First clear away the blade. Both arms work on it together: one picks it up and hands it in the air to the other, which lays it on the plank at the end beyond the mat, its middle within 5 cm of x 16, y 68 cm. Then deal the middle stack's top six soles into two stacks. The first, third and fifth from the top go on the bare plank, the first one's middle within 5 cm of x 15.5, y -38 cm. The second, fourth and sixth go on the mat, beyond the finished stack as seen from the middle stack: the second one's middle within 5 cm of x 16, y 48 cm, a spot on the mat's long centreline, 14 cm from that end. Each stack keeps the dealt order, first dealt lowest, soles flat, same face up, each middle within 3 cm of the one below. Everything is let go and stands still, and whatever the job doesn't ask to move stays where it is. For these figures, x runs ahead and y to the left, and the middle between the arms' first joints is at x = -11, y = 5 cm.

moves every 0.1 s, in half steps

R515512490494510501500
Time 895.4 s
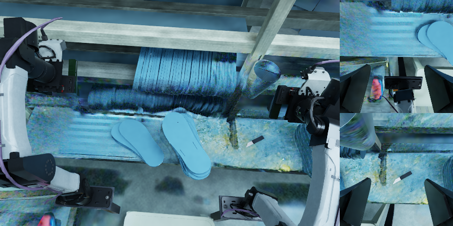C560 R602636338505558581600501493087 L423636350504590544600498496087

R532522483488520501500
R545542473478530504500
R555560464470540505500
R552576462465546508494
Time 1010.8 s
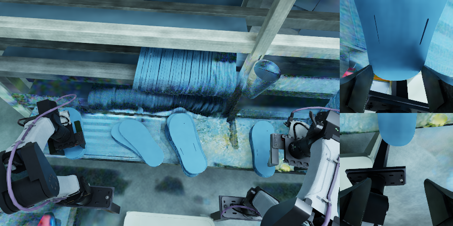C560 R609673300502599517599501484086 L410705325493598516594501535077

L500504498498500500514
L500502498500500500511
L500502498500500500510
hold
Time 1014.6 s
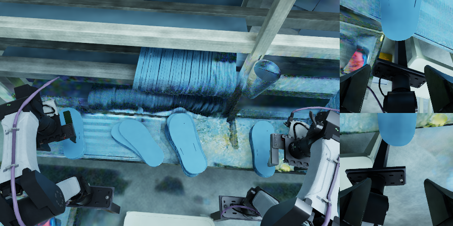C560 R609673300502599517599501484086 L411678320493598516594501535087

hold
hold
hold
hold
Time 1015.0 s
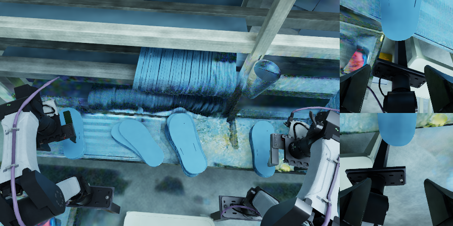C560 R609673300502599517599501484086 L411678320493598516594501535087

hold
hold
hold
hold
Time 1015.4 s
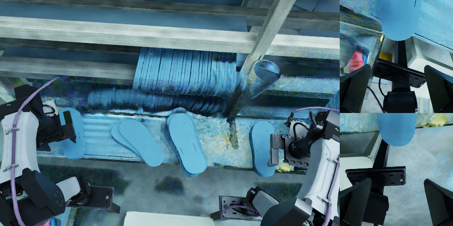C560 R609673300502599517599501484086 L411678320493598516594501535087

hold
hold
hold
hold
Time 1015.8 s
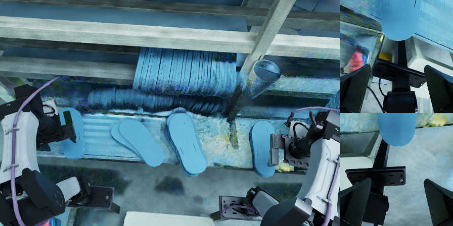C560 R609673300502599517599501484086 L411678320493598516594501535087

done
